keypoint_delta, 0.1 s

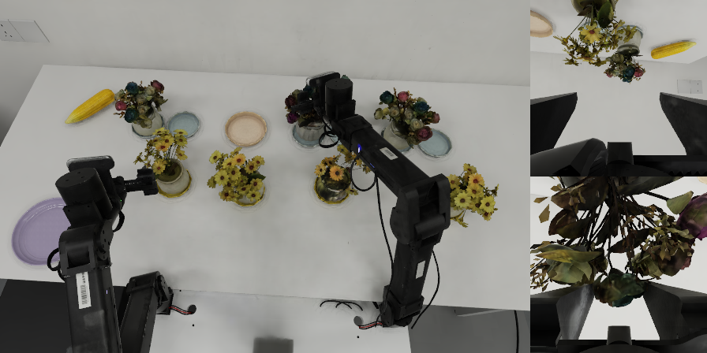R 130 699 645, -29 40 87, -95 0 -32, 47. L -312 624 338, -12 53 84, -99 1 -14, 87. Camera 889, 0 89 47, 100 0 0

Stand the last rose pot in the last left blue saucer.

R500514500458497487542497515 L500500500496500499505500500
